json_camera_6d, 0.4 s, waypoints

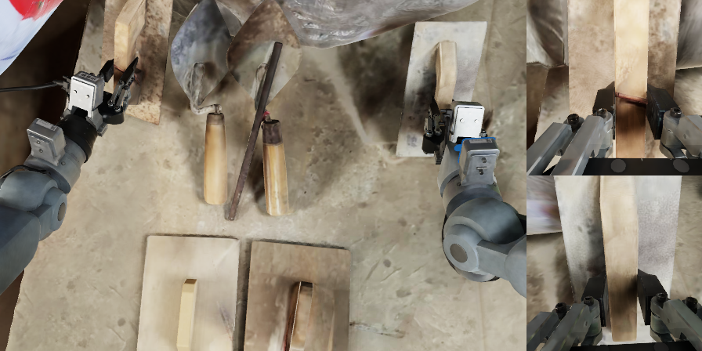R 280 -117 1152, 1 -65 76, 100 0 -1, 24. L -216 -184 1166, 37 -76 53, 93 34 -15, 23. Camera 1189, 0 -32 -95
{"right": {"position": [0.280, -0.117, 1.152], "rotation": [-0.011, -0.756, -0.655, 1.000, -0.005, -0.011], "gripper": 0.024}, "left": {"position": [-0.216, -0.184, 1.166], "rotation": [0.066, -0.544, -0.836, 0.926, 0.345, -0.152], "gripper": 0.023}}

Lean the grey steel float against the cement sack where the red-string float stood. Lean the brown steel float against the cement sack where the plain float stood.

{"right": {"position": [0.279, -0.124, 1.149], "rotation": [-0.001, -0.743, -0.670, 1.000, 0.005, -0.007], "gripper": 0.000}, "left": {"position": [-0.219, -0.190, 1.163], "rotation": [0.050, -0.533, -0.845, 0.931, 0.331, -0.153], "gripper": 0.000}}
